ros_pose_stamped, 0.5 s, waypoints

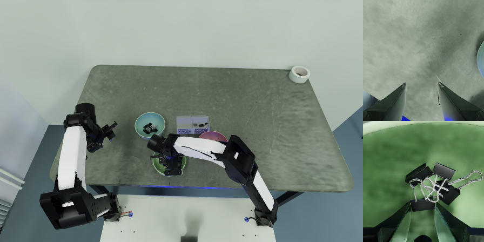R 239 83 19, 21 1 -98, -9 100 -1, 25. L 238 345 163, 24 0 -97, 65 -74 16, 35. Camera -162 34 922, 56 0 -83, 2 -100 1
right_pose: {position: {x: 0.2389, y: 0.0830, z: 0.0192}, orientation: {x: -0.047, y: 0.993, z: 0.002, w: 0.108}}
right_gripper: {position: 0.0253}
left_pose: {position: {x: 0.2383, y: 0.3452, z: 0.1628}, orientation: {x: 0.926, y: 0.357, z: 0.111, w: 0.045}}
left_gripper: {position: 0.0351}

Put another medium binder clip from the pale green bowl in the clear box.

right_pose: {position: {x: 0.2440, y: 0.1014, z: 0.1004}, orientation: {x: -0.048, y: 0.997, z: 0.004, w: 0.067}}
right_gripper: {position: 0.0000}
left_pose: {position: {x: 0.2383, y: 0.3448, z: 0.1627}, orientation: {x: 0.926, y: 0.359, z: 0.111, w: 0.044}}
left_gripper: {position: 0.0340}
